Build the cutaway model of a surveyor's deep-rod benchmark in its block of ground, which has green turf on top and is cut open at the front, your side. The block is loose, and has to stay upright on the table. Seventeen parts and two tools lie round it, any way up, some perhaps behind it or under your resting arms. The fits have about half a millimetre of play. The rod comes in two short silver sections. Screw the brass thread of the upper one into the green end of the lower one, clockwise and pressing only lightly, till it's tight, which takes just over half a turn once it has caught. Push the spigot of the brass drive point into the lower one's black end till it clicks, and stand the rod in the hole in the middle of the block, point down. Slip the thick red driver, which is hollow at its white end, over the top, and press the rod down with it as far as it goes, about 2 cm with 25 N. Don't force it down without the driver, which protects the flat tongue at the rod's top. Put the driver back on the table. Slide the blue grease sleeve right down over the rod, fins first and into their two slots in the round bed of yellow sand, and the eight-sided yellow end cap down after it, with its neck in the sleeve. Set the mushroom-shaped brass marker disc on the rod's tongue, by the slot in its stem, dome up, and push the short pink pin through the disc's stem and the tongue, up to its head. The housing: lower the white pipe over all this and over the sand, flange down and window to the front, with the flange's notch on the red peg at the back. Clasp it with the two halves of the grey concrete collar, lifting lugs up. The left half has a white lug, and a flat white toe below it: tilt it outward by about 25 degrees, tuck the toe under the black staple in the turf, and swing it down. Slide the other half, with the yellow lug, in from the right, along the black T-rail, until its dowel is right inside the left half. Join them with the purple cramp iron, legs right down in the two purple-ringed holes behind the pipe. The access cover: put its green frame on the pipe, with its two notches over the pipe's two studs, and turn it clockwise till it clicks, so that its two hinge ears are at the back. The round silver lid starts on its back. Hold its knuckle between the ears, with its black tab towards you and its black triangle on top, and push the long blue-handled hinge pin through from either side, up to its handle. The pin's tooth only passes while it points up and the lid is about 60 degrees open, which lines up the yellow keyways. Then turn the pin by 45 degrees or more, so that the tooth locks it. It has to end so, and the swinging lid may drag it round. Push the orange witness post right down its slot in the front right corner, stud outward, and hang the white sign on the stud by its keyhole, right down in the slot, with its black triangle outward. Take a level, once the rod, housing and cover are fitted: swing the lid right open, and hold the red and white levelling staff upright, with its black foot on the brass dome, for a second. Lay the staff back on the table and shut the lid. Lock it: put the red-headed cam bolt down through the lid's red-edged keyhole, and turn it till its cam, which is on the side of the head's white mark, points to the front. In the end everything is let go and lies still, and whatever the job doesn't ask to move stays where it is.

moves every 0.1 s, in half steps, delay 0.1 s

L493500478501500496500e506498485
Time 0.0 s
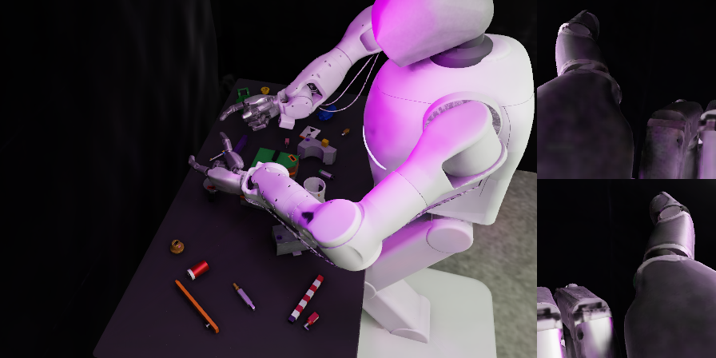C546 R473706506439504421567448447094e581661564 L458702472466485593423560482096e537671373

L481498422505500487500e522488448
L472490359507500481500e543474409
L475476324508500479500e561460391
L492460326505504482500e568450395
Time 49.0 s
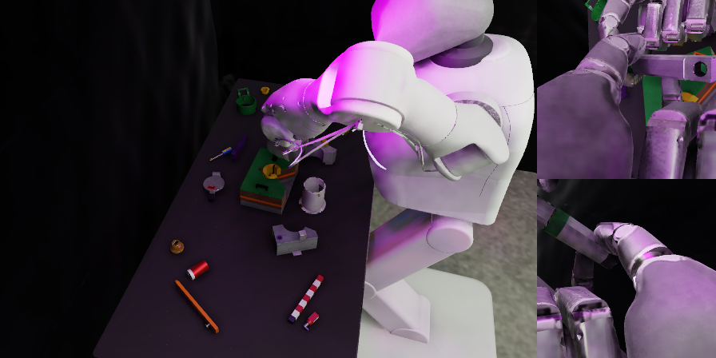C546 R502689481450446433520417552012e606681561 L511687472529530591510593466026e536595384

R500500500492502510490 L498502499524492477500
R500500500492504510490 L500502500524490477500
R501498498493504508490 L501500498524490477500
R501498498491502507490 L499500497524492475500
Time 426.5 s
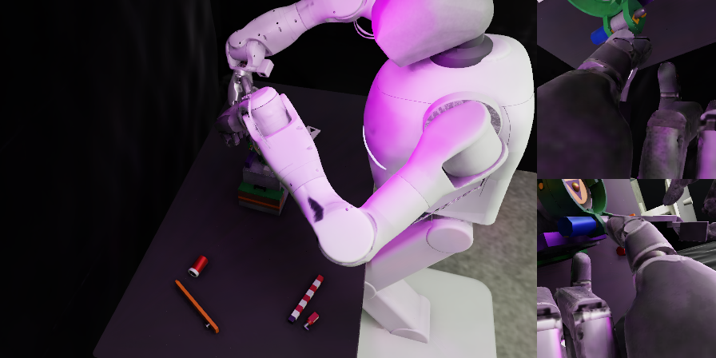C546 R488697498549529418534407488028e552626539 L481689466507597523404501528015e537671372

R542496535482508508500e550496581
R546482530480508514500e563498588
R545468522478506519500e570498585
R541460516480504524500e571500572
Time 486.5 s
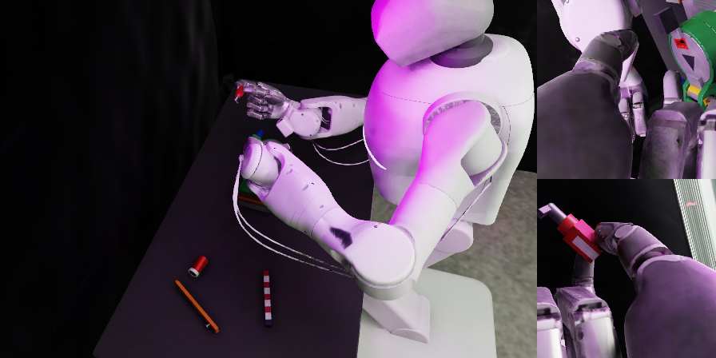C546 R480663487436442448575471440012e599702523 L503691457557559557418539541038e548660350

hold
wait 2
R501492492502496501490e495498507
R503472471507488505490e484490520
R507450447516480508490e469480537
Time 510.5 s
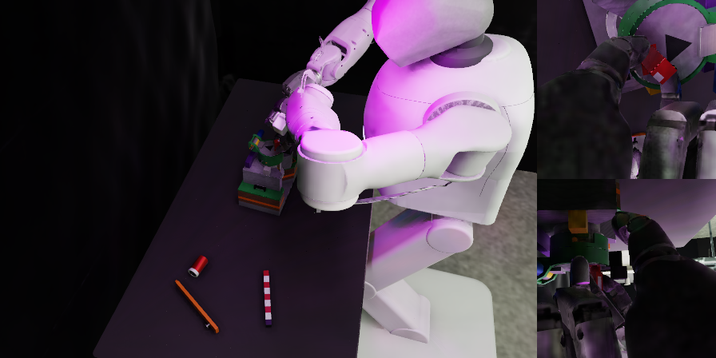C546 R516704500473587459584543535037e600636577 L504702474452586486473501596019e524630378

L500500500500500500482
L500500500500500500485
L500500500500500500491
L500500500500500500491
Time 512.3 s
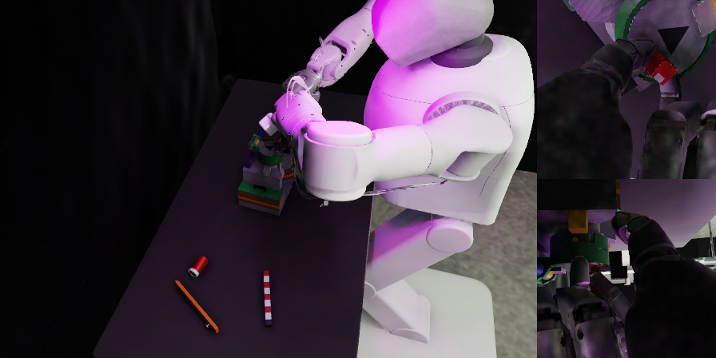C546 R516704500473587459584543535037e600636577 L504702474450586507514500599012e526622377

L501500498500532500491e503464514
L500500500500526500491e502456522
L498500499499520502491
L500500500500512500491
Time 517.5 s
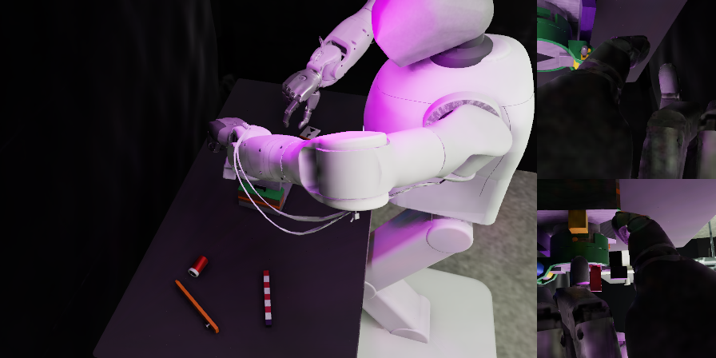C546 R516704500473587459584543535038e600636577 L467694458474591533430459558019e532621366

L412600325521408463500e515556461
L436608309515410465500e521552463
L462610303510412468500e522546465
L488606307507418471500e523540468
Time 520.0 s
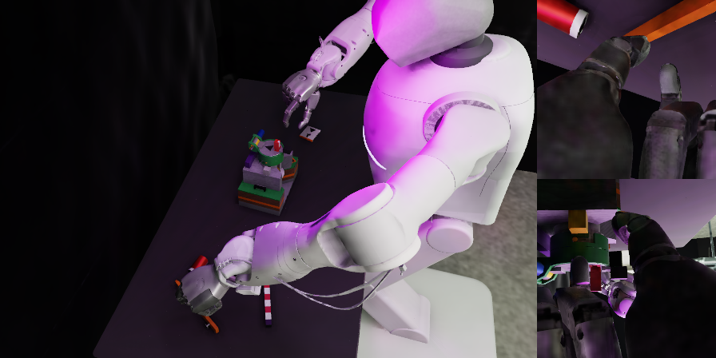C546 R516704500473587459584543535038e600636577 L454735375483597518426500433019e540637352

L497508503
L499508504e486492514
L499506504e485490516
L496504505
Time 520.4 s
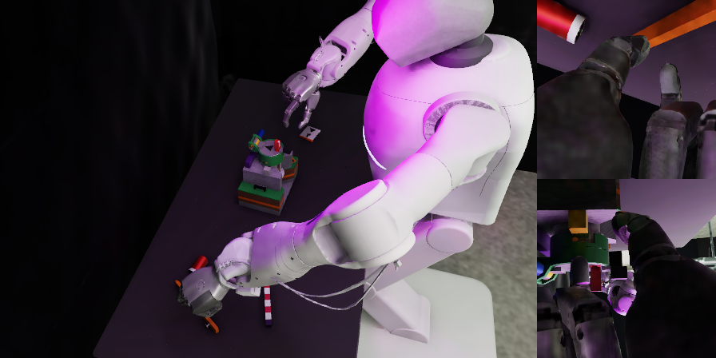C546 R516704500473587459584543535038e600636577 L453737376483597518426500433019e538637354

L499506504
L499508502
L497508503
L499508504
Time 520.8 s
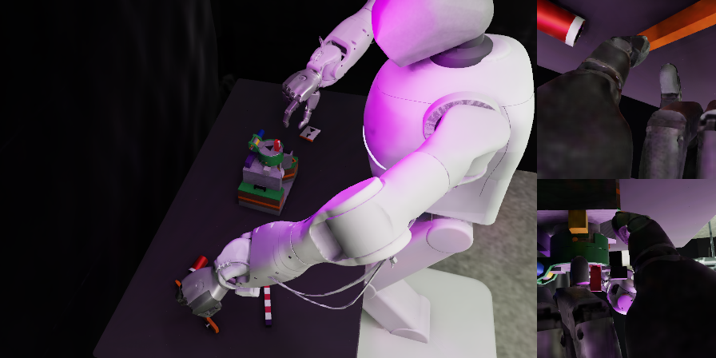C546 R516704500473587459584543535038e600636577 L453738376483597518426500433019e537637356

L499506504e488494515
Le491492514
hold
hold
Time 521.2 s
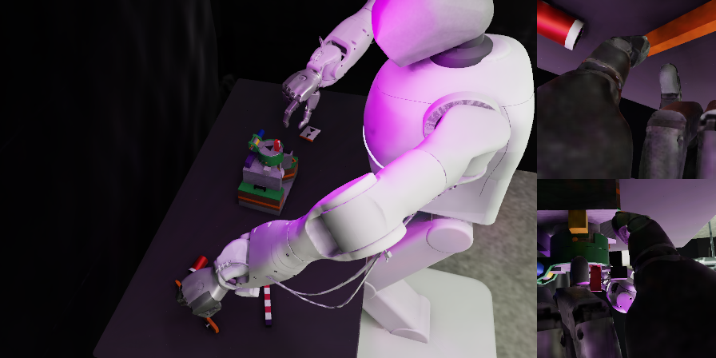C546 R516704500473587459584543535038e600636577 L453740376483597518426500433019e535636358

hold
hold
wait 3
L498510499498500499500
L497520497
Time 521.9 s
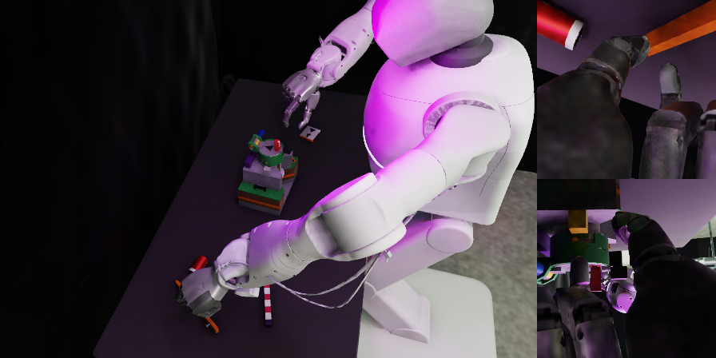C546 R516704500473587459584543535038e600636577 L453740376483597518426500433019e535637358

L498518499497498501500
L495516502
L494516504
L497510503
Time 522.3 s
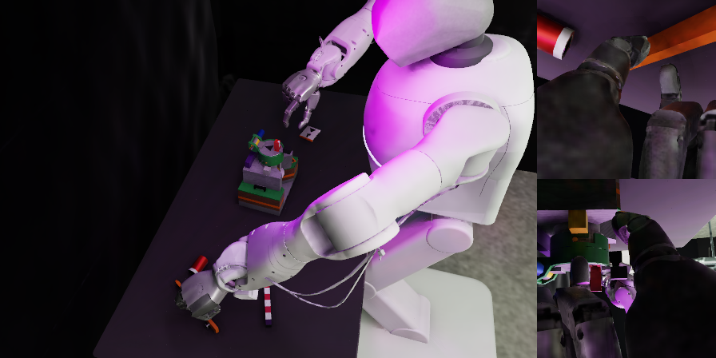C546 R516704500473587459584543535038e600636577 L452743376483597516426498432019e533639360

L497510503e490500515
L497512503e488502519
L497510503
L497508501501502498491
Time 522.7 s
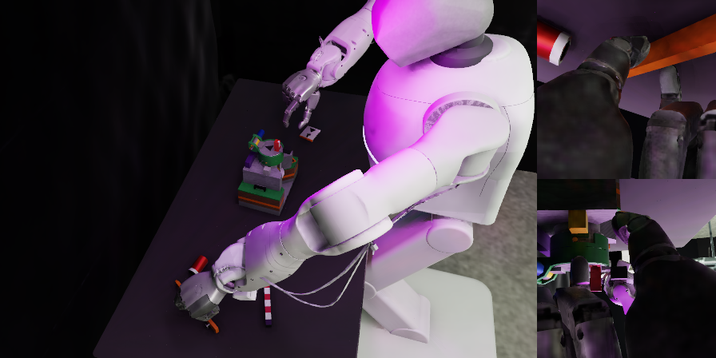C546 R516704500473587459584543535038e600636577 L451746377483597516426498432019e532640363

L500506500501502498491
L502502501500500500494
L502502501
L500502500500500500491
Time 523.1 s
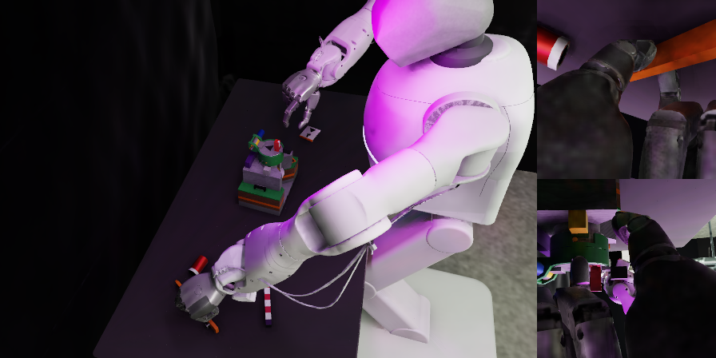C546 R516704500473587459584543535038e600636577 L451747377483597517426499433010e531641363

L500500500500500500492
hold
hold
hold
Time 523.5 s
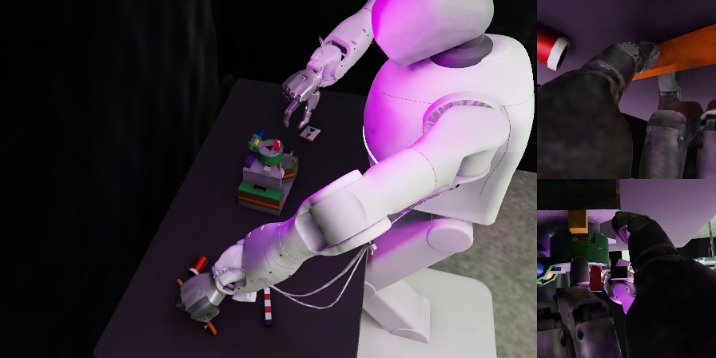C546 R516704500473587459584543535038e600636577 L451747377483597517426499433006e532640363

L500488500
L500476500
L499472497
L499472497e500472500
L500482500e496478505
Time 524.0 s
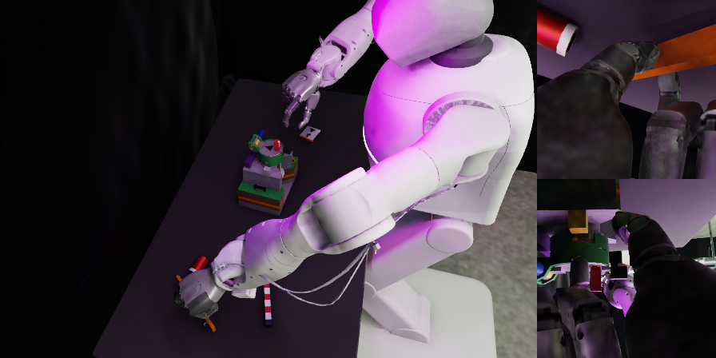C546 R516704500473587459584543535038e600636577 L451742377483597517426499433006e532638362

L499492504
hold
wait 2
L498498506504498501497e500500500
L493494525514494503497e501504498
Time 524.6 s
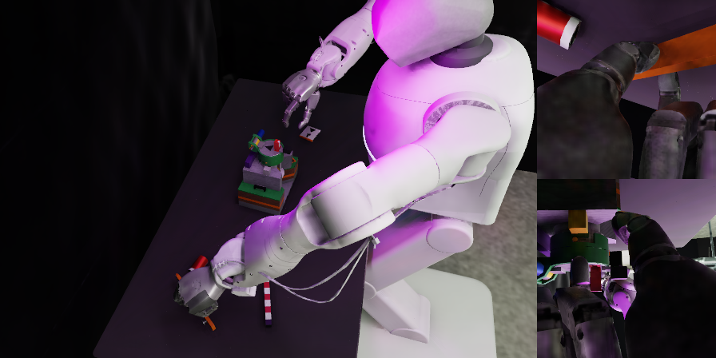C546 R516704500473587459584543535038e600636577 L451740377483597517426499433006e532635363

L486490553526488506497e501510498
L483482573536482507497e503514497
L477470583546478509497e504518495
L471458587551472511497e505520493
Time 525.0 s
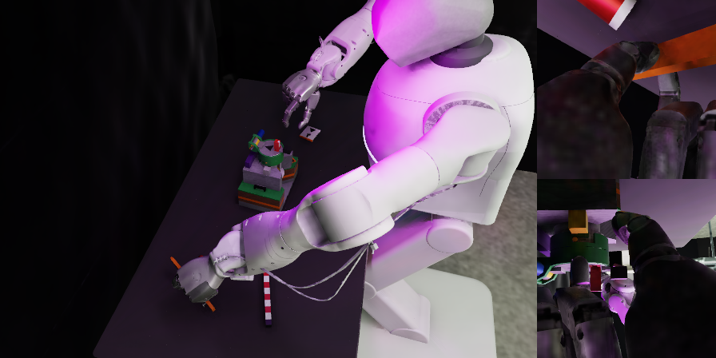C546 R516704500473587459584543535038e600636577 L447737390476590536433511426006e532638362

L467448586556466511497e507522494
L466436579560464510497e507522492
L464426566561462508497e508522490
L464422548560460506497e511522489
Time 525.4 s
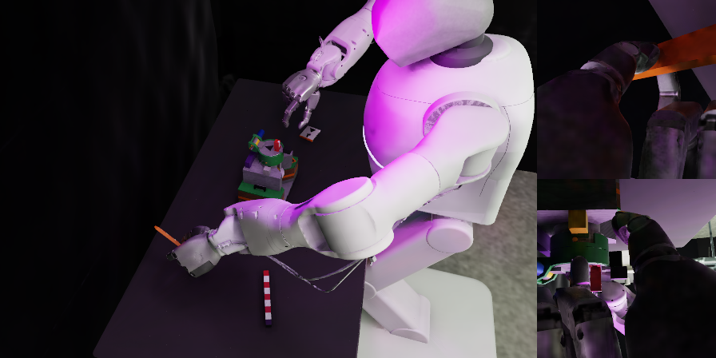C546 R516704500473587459584543535038e600636577 L439722409454561564454545423006e534643360

L466422532559460503497e511522489
L469424518555460502497e511518489
L474430507549464500497e510516491
L480438501544468497497e510514491
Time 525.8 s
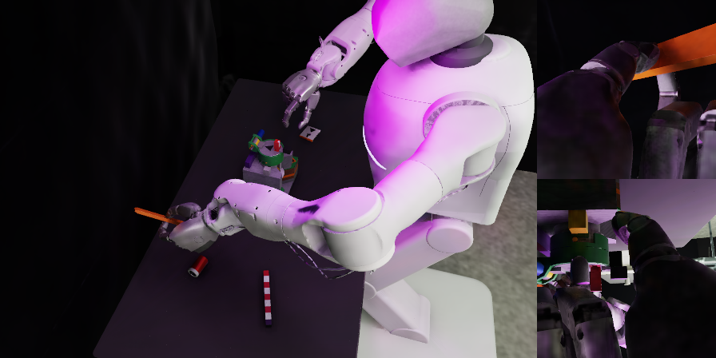C546 R516704500473587459584543535038e600636577 L433708414435536567472571436006e536646358

L485446494537472497497e510512491
L488456491529478496497e509510493
L492470493520484497497e507508494
L497484497511492498497e503504497
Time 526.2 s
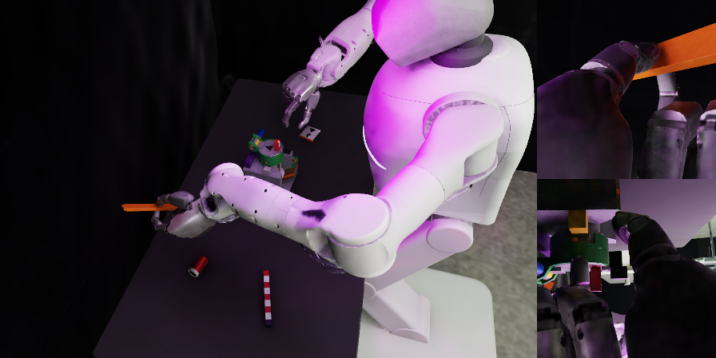C546 R516704500473587459584543535038e600636577 L430697413423521561485586452006e537649357

L499494497e503500499
hold
hold
hold
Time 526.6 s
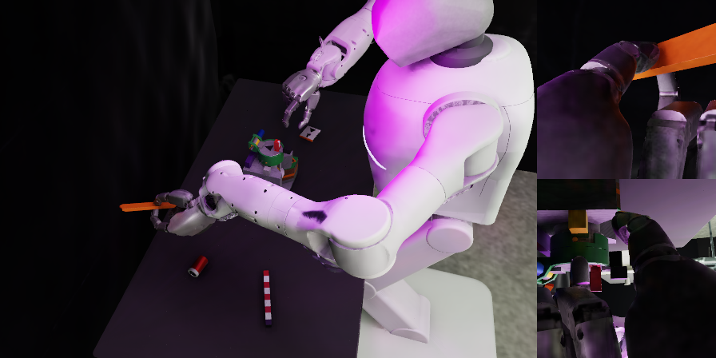C546 R516704500473587459584543535038e600636577 L430696412422519560487588454006e537650357

hold
L506500519507502498497e499504502
L524502571519510496497e496516509
L549500636534518494497e493530519
L574490682553524490497e492544527
L596472702565526486497e496556533
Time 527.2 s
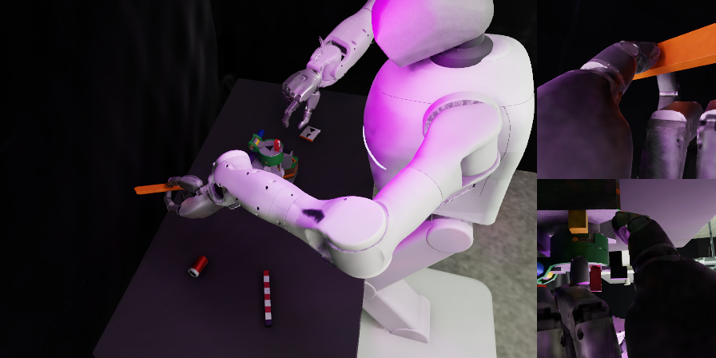C546 R516704500473587459584543535038e600636577 L440695438431506572488597480006e537656360

L614452700574522481497e501566537
L622430679579518477497e508572540
L619414644579514472497e517574539
L604406604573508470497e524572537
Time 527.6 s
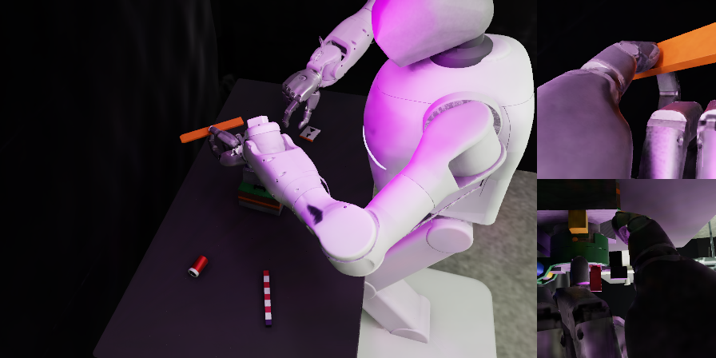C546 R516704500473587459584543535038e600636577 L462683473439477576503595531006e538667367

L586410567567502470497e528564532
L563422537556500472497e529554526
L541442516540500479497e524540520
L523466507524498488497e515524512
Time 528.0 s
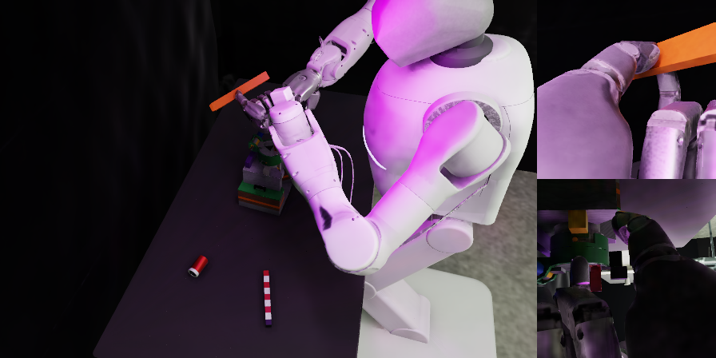C546 R516704500473587459584543535038e600636577 L478665486433458562521569569006e543680373

L508488501508498495497e507510505
hold
hold
hold
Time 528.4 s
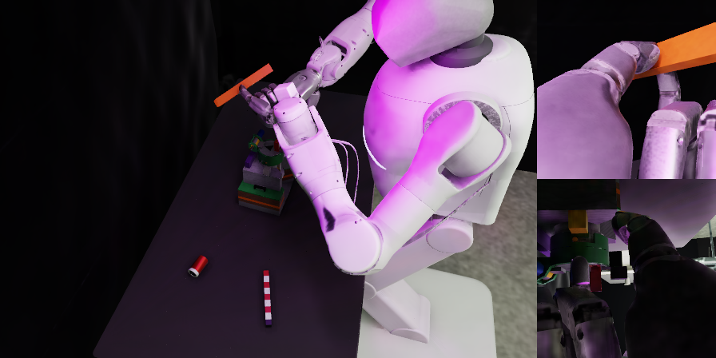C546 R516704500473587459584543535038e600635577 L480663486431457558523563574006e545682374

hold
R494490500500498504500e502500501
R477462504504496517500e506498502
R457422507506492534500e514498503
R444386513507490548500e520498503
R442360523513488556500e524496505
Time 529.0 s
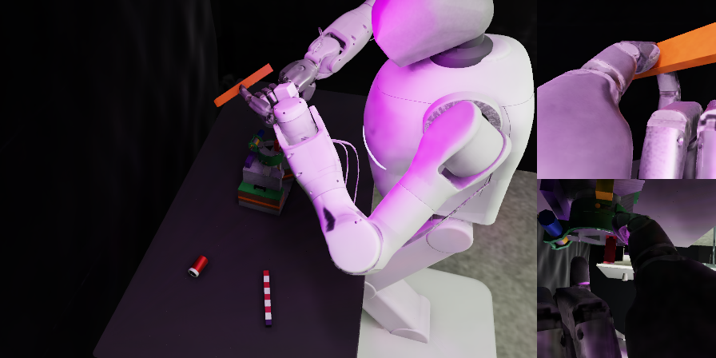C546 R509692501459582460573556540038e602635578 L480663486431457558523563574006e545682374

R446342531519488563500e528494504
R456332537524492565500e530494505
R471332542529494565500e531494503
R485340544532496562500e531494503
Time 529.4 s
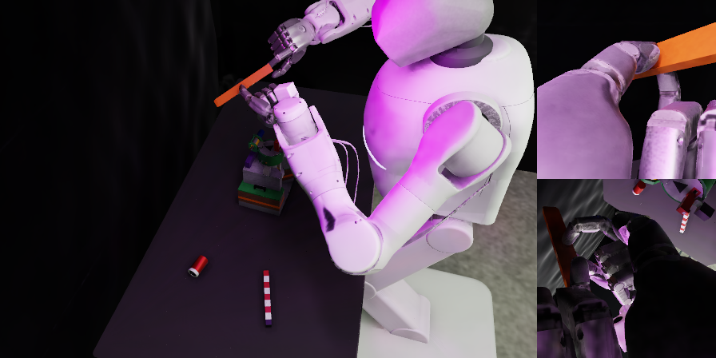C546 R499657508427560468537575555038e607634579 L480663486431457558523563574006e545682374

R496356544531498554500e529494503
R505380538528500545500e525494501
R508412529523502535500e519496501
R506450517514502520500e513498501
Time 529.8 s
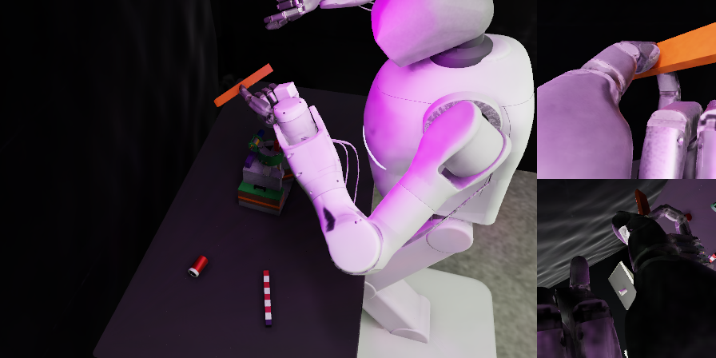C546 R498629516409535477509569572038e613633579 L480663486431457558523563574006e545682374

R502482505504500506500e504498500
hold
hold
hold
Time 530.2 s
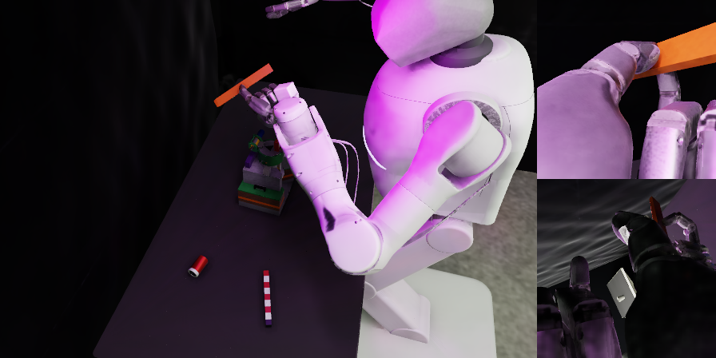C546 R499624518407531479505567574038e613632579 L480663486431457558523563574006e545682374

hold
R499508487498498495500e494498500
R498532454494492483500e475494499
R501558419491486467500e455486496
R509574398496482455500e443474493
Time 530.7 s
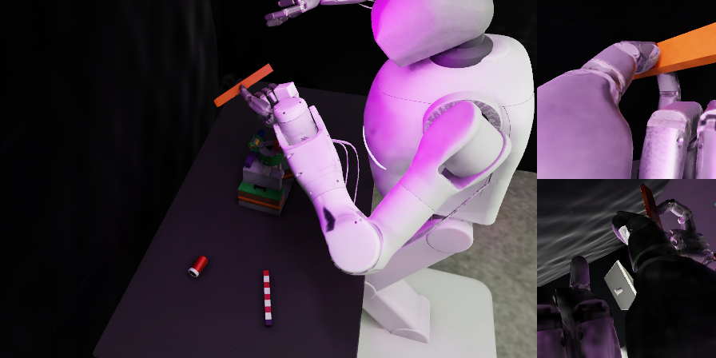C546 R498630511412539474509569572038e610631579 L480663486431457558523563574006e545682374

R518580402501484453500e442464489
R523574423505488459500e454464487
R519548456506492474500e471474491
R508518484502498490500e491490496
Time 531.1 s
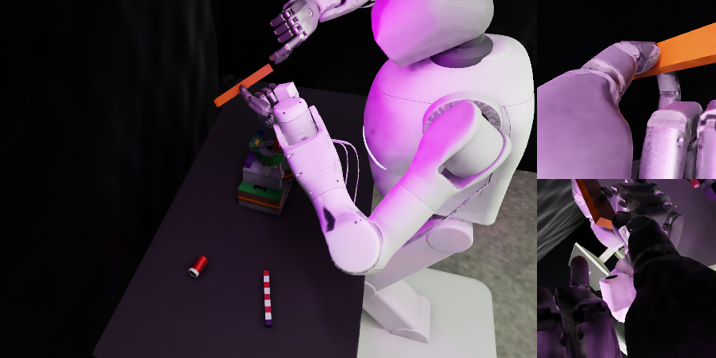C546 R502645493431564466522564574038e600625577 L480663486431457558523563574006e545682374

hold
hold
hold
hold
R494506500503496503486
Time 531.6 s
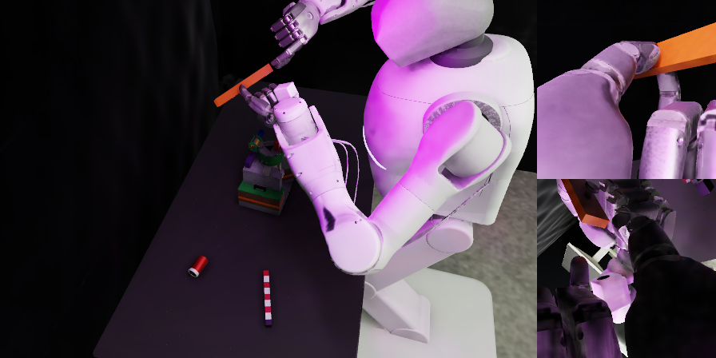C546 R503646492433566466523563574038e599624576 L480663486431457558523563574006e545682374

R490510498504494506486
R493510497505496504494
R493508497503496503500
R493510497503496503500
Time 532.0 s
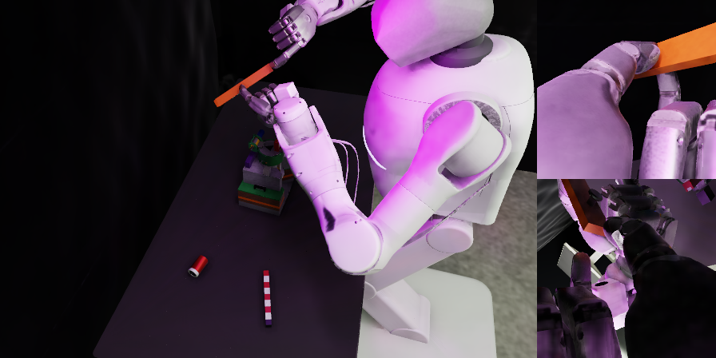C546 R501648492432564466519561577025e597624576 L480663486431457558523563574006e545682374

R493510495503496503500
R493508495503496503500
R493508497
R496506499501498503500
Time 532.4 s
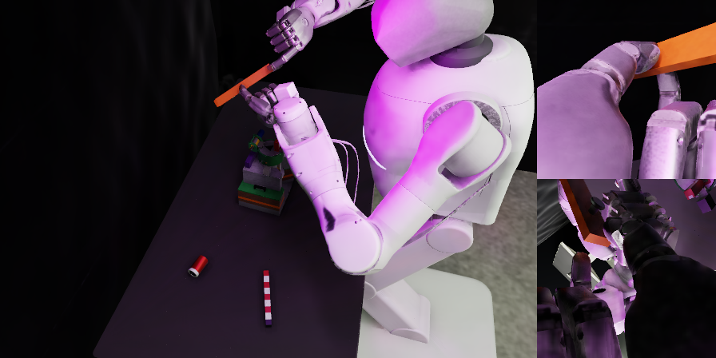C546 R499650491431564465516560578025e595624575 L480663486431457558523563574006e545682374

R497504497
R496504499e495488496
R494504498e495486496
R495502496
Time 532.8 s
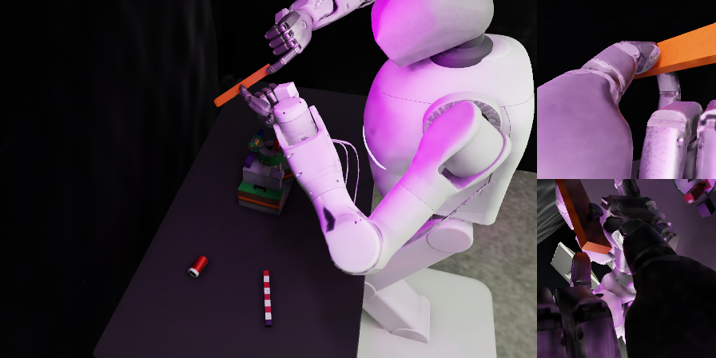C546 R498651491431563465515560579025e594623575 L480663486431457558523563574006e545682374

R495504496
R494504498
R496506499
R497506497
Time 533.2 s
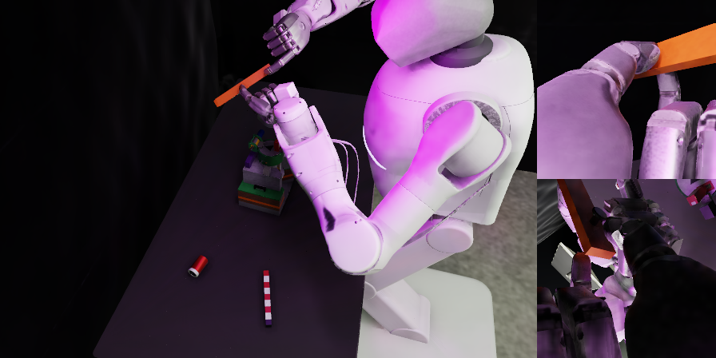C546 R497652490431563465515560579025e592623574 L480663486431457558523563574006e545682374

R495504496
R494504498
R496502499
R496502499500500500486
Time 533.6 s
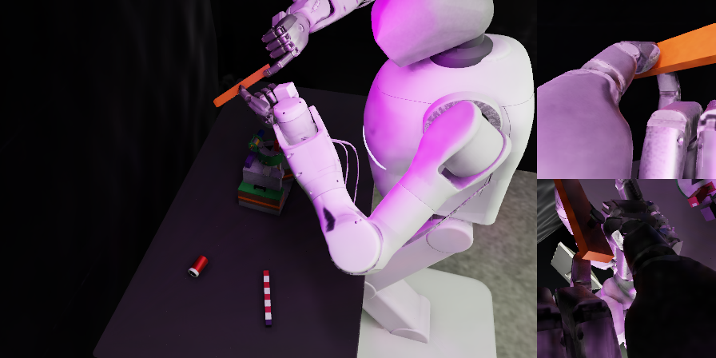C546 R497653489431563465515560579025e591623574 L480663486431457558523563574006e545682374

R494504498500500500486
R496502499500500500484e497490497
R497500501500500500490e499488497 L503500503
R497498501500500500495 L503500503
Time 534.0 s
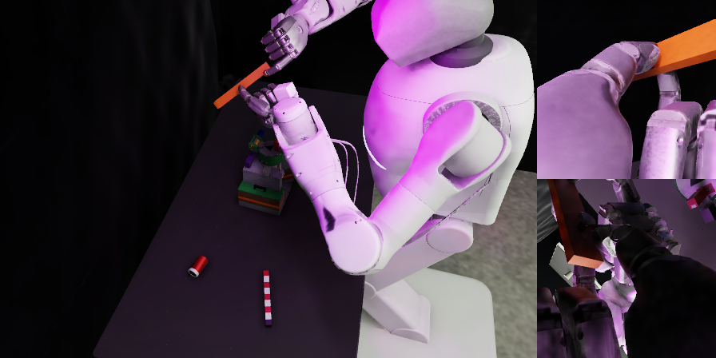C546 R496654489431564465515560579007e591622574 L479662486431457558523563574006e545682374

R497498501500502500495
R500498500499502502495
hold
hold
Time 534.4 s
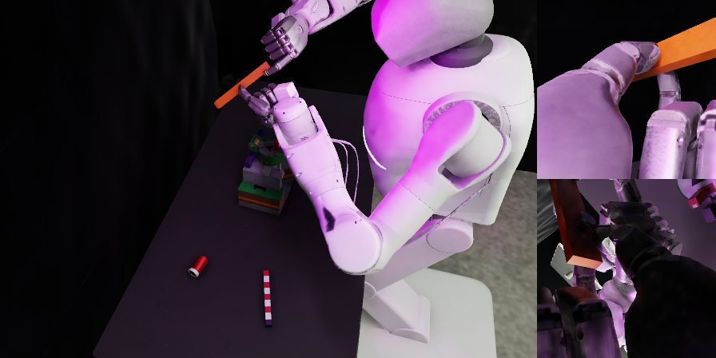C546 R496653489431563465515560579007e591621573 L479662486431457558523563574006e545682374

hold
hold
L502502501500502500514
L502502501500502500507
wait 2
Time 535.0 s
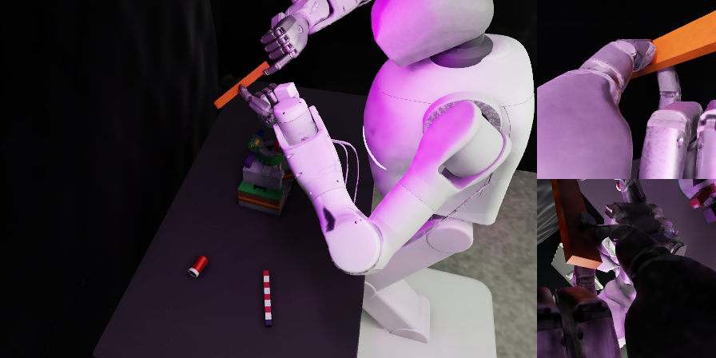C546 R496653489431563465515560578007e591621573 L480663486431457559524563574011e545682374

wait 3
L498500499500500500513
L500500500500500500513
L500500500500500500506
hold
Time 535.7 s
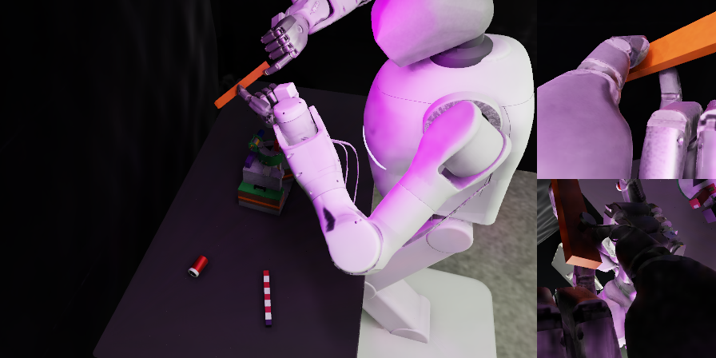C546 R496653489431563465515560578007e591621573 L480663486431457559524563574020e545682374

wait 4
L504508491
L508516484
L509518482
L509518482
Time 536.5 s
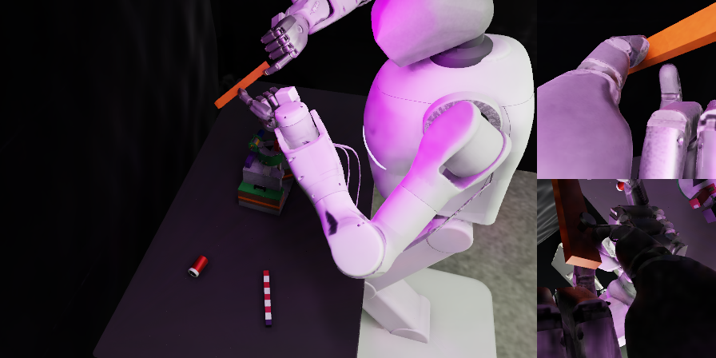C546 R496653489431563465515560578007e591621573 L481665484431457559524563574020e546682372

L510520480
L509520482
L508516484
L508514486500500500519
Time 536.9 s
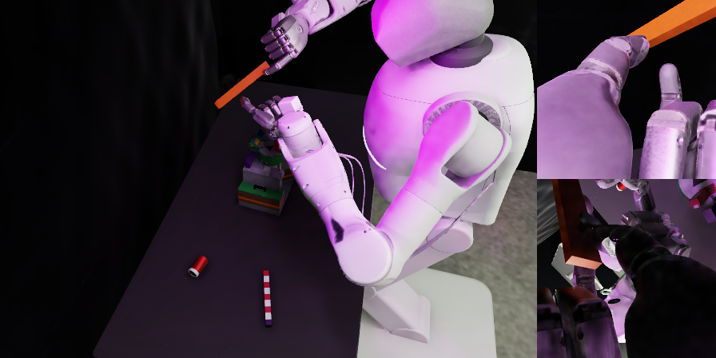C546 R496653489431563465515560578006e591621573 L483669480431457559524563574020e549682367

L505514487500500500519
L507512488500500500510
L506512490
L505510491
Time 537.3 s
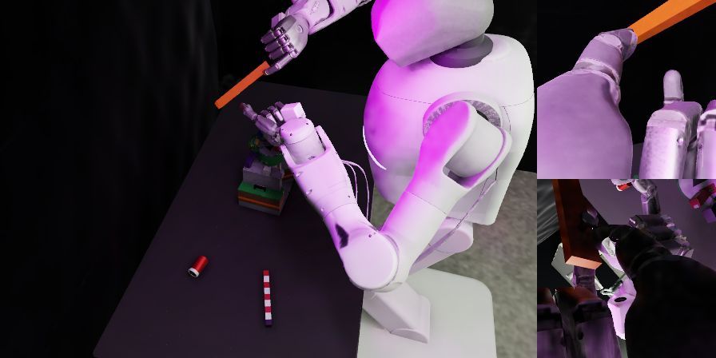C546 R496653489431563465515560578006e591621573 L484672477431457559523563574038e552681364

L505508491
L504508491
L503508493
L504506495
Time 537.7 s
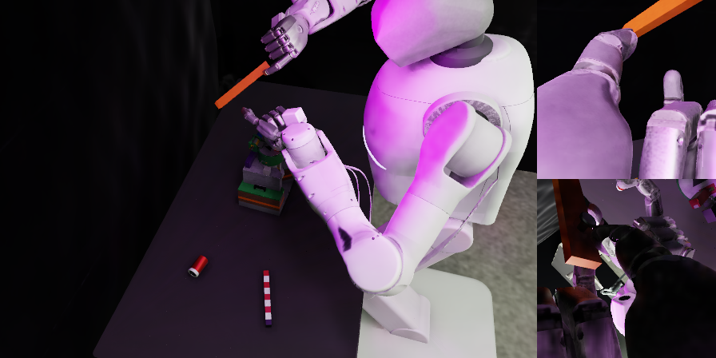C546 R496653489431563465515560578006e591621573 L485673475431457559523563574038e553681362

L504506495
L504506495
L502506494
L502504494
